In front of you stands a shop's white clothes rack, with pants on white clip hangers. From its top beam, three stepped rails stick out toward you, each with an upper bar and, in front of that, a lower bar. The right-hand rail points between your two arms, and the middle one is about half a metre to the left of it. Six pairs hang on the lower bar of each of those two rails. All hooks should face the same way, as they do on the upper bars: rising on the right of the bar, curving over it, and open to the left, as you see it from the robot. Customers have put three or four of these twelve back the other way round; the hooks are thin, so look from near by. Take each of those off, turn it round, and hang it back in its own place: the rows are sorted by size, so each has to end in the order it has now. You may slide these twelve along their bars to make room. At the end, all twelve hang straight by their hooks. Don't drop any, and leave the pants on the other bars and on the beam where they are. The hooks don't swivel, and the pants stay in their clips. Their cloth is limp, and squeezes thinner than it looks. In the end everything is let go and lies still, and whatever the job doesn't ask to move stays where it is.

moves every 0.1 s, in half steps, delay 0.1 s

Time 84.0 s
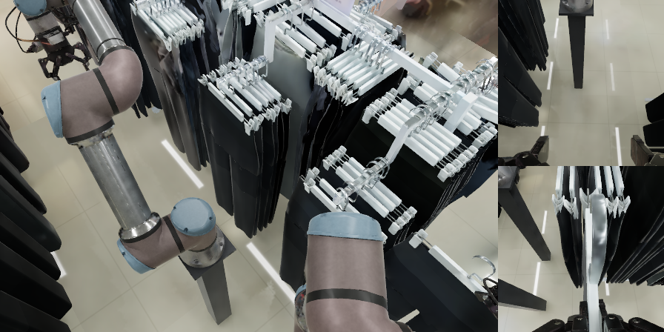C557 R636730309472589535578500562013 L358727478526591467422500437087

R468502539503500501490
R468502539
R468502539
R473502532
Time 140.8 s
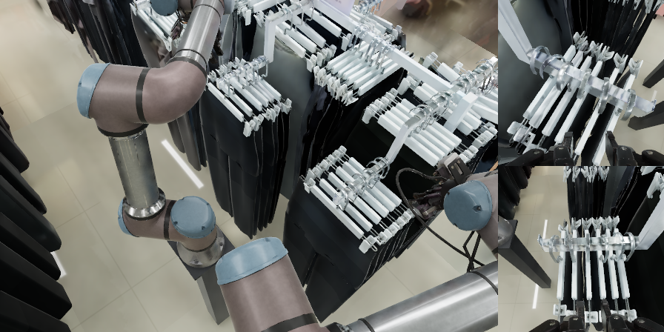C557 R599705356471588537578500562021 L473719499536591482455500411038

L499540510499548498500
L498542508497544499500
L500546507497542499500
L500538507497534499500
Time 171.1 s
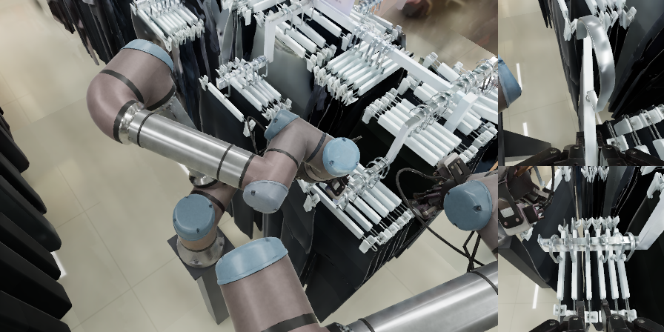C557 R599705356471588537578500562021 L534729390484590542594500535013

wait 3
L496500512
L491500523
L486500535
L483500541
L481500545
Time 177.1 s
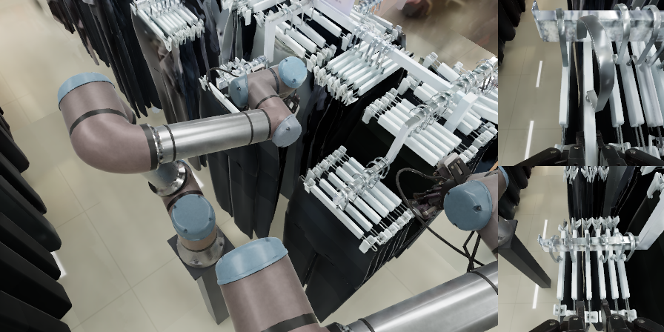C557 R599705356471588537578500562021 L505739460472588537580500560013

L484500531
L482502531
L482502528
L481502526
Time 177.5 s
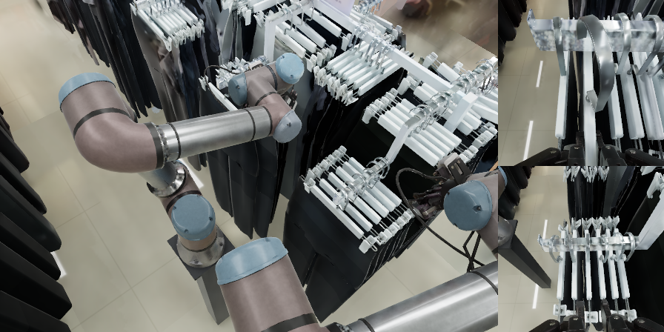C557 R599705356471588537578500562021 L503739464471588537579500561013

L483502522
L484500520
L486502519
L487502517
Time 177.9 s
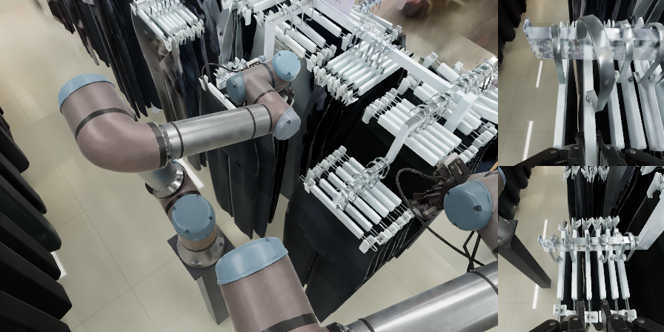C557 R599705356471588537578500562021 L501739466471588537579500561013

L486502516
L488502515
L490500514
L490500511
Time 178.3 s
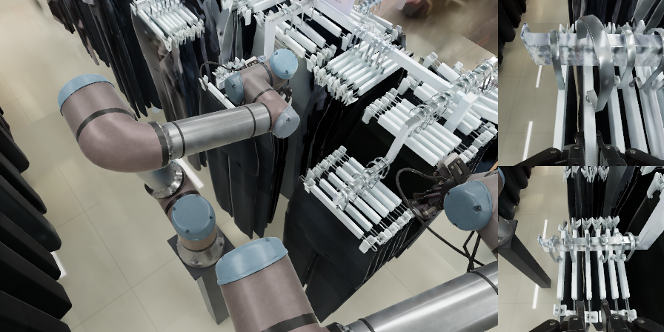C557 R599705356471588537578500562021 L500740468471588537579500561013

L490500511
L492500510
L492500510
L494500509
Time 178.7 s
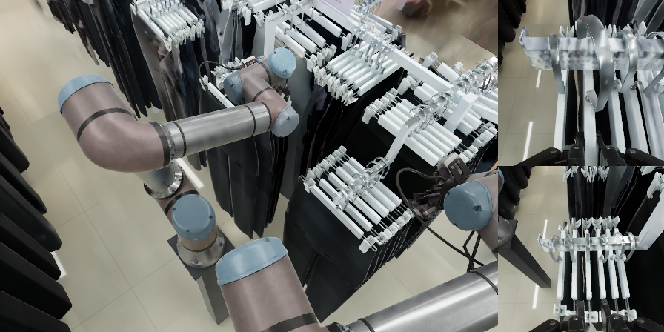C557 R599705356471588537578500562021 L499740469471588537579500561013

L494500509
L494500509
L494500509
L494500509
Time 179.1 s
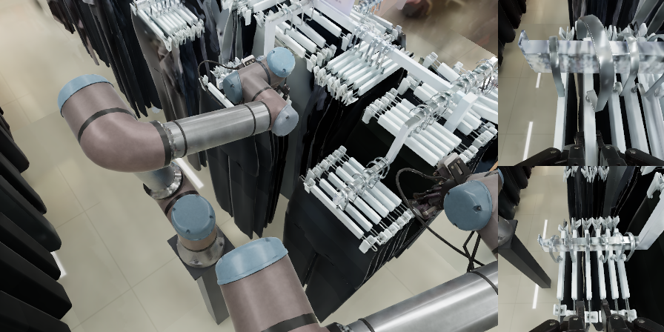C557 R599705356471588537578500562021 L498740470471588537579500561013

L494500509
L494500509
L494500509
L495500508
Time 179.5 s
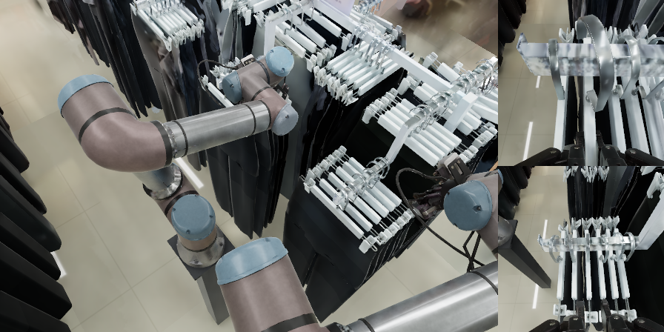C557 R599705356471588537578500562021 L497740471471588537579500561013

L497500507
L498500504
hold
hold
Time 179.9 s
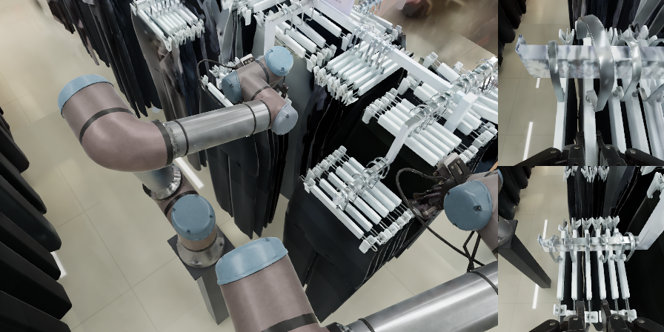C557 R599705356471588537578500562021 L497740471471588537579500562013

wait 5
L495504508
L492506514
L492512517
L491516515
L493520511
L493522507
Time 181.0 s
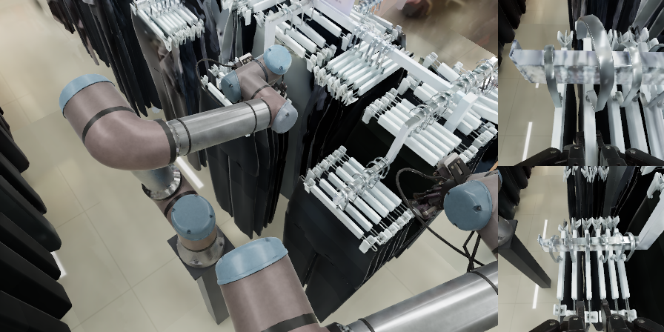C557 R599705356471588537578500562021 L496741473471588537579499562013

L493524504
L493524504
L493524507
L493522507
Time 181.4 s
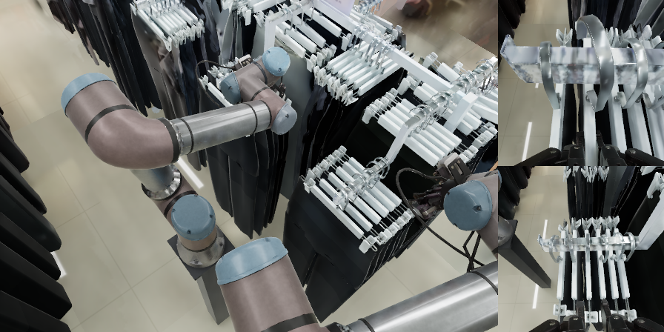C557 R599705356471588537578500562021 L496743474472588537579499562013

L491520508
L493518507
L493516507
L493516504
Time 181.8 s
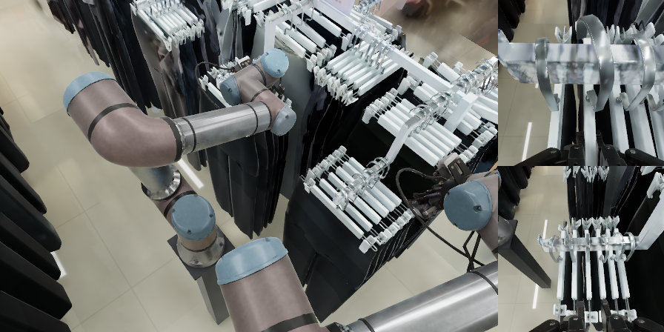C557 R599705356471588537578500562021 L495745475471588537579499562013

L493514504
L493514504
L495512503
L495512503
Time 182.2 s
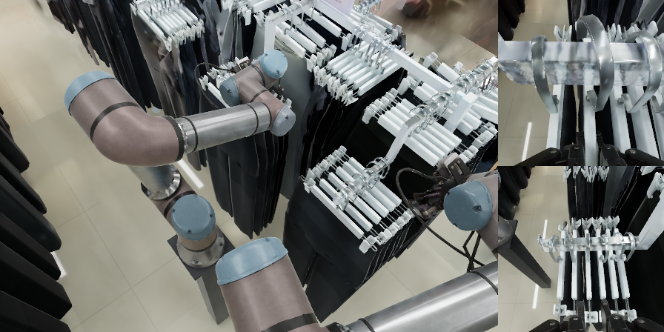C557 R599705356471588537578500562021 L494747476471588537579499562013

L495512503
L495510503
L497510502
L497510499
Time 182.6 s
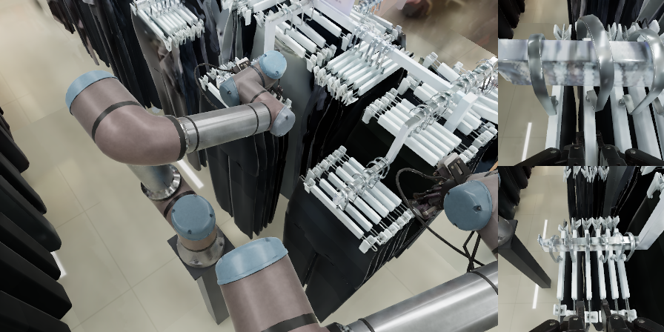C557 R599705356471588537578500562021 L494748477471588537579499562013

L497510499
L497510499
L499510498
L499510498
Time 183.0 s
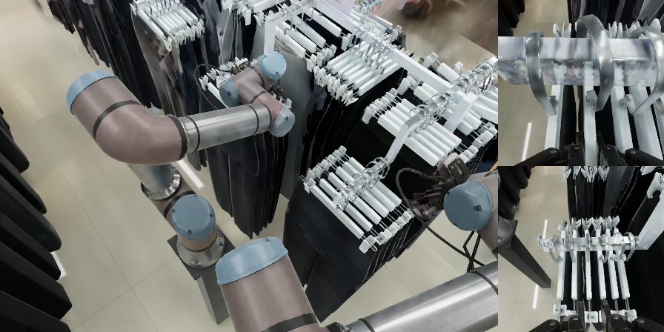C557 R599705356471588537578500562021 L494749477471588537579499562013

L499510498
L499512498
L499510498
L499508498
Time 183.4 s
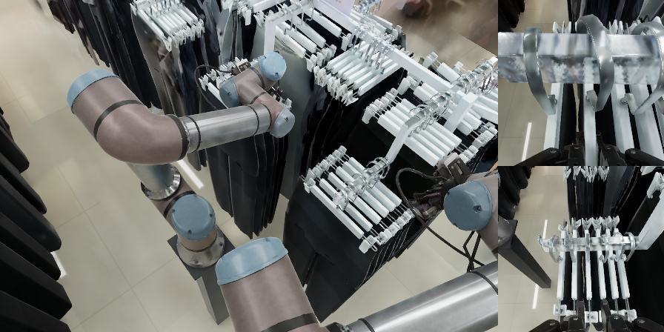C557 R599705356471588537578500562021 L494750477471588537579499562013

L499506498
L499506498
L499504498
hold
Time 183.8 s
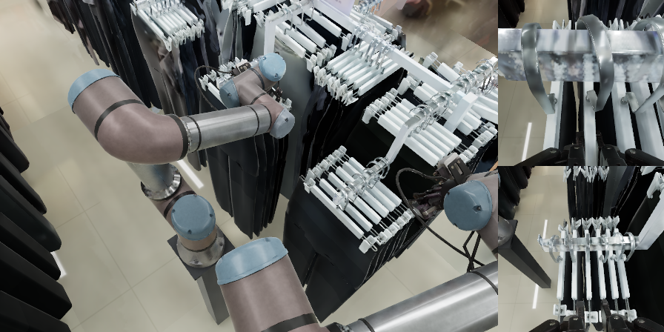C557 R599705356471588537578500562021 L494750477471588537579499562013

hold
hold
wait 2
L500500500500500500514
L500500500500500500511
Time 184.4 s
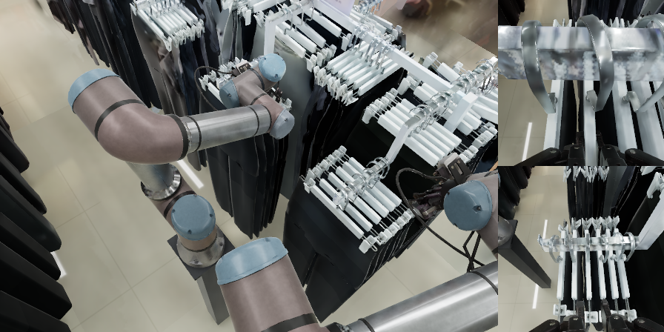C557 R599705356471588537578500562021 L493751477471588537579500562013

L500500500500500500511
L500500500500500500511
hold
hold
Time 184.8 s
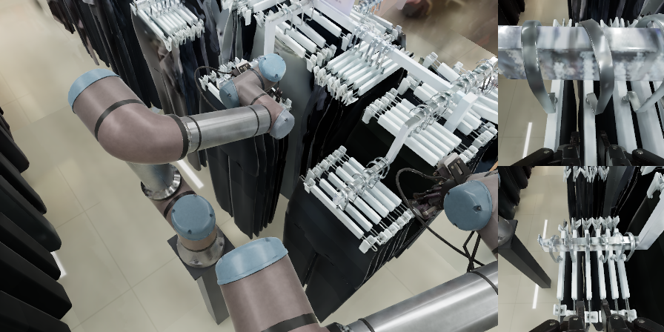C557 R599705356471588537578500562021 L493751477471588537579500562024

hold
hold
hold
hold
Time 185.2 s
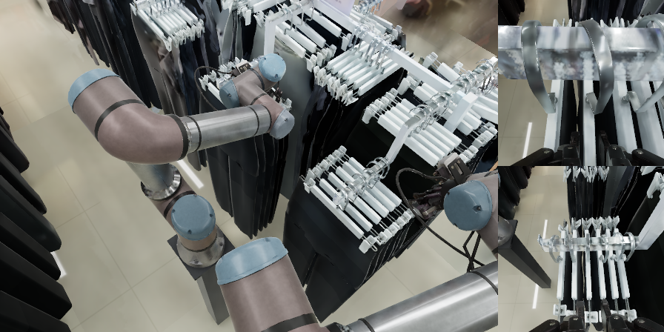C557 R599705356471588537578500562021 L493751477471588537579500562023

hold
hold
hold
hold
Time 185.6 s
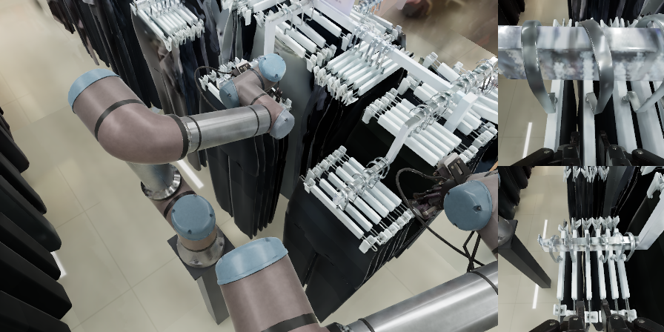C557 R599705356471588537578500562021 L493751477471588537579500562023

L513456483
L527414464
L541372448
L550346437
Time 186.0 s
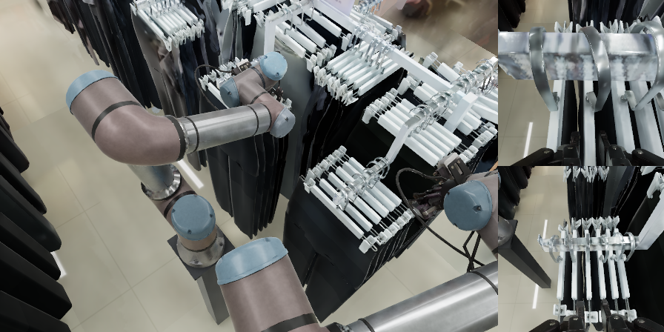C557 R599705356471588537578500562021 L495747475471588537579500562023

L541374448
L541368446
L542362443
L548348437
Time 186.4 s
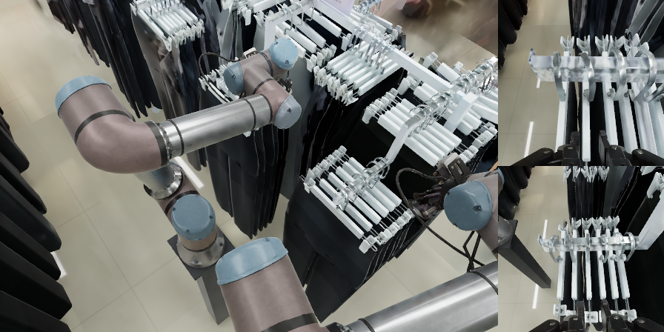C557 R599705356471588537578500562021 L500731468471588537579500562023

L552334432
L541370446
L532392454
L524414463
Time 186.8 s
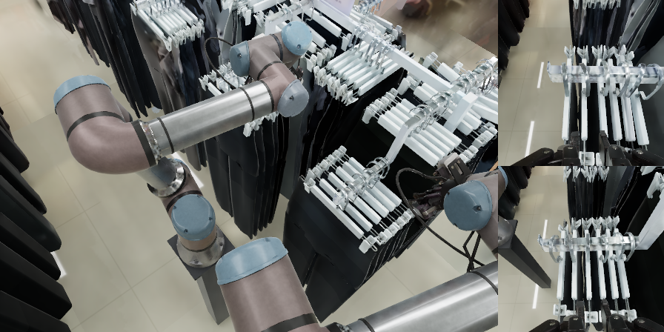C557 R599705356471588537578500562021 L506713461471588537579500562023

L517442475
L511462484
L508478490
L504488495
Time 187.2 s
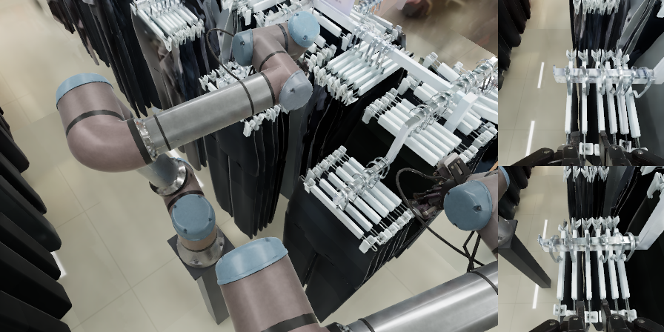C557 R599705356471588537578500562021 L508705458471588537579500562023

L502492496
L502496499
hold
hold
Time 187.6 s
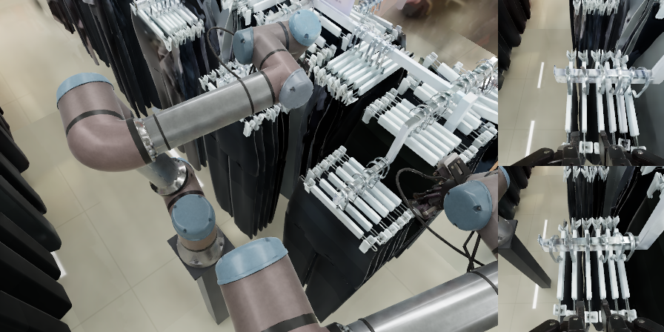C557 R599705356471588537578500562021 L508704457471588537579500562023

hold
hold
hold
hold
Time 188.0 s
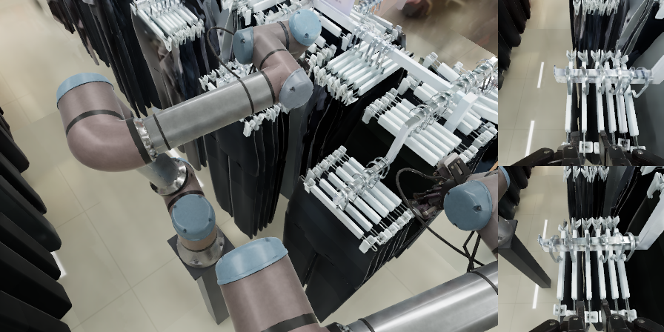C557 R599705356471588537578500562021 L508704457471588537579500562023

hold
hold
hold
hold
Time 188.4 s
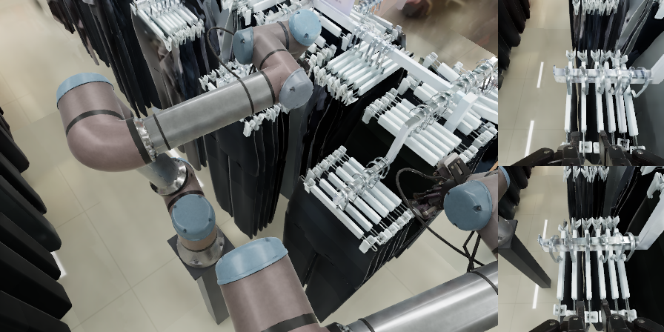C557 R599705356471588537578500562021 L509704457471588537579499562023

hold
hold
hold
hold
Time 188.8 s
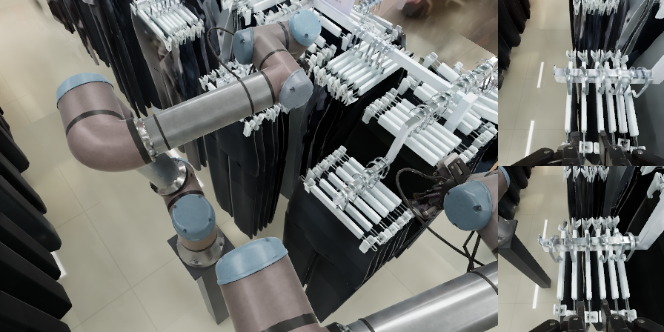C557 R599705356471588537578500562021 L508704458471588537579500562023

done
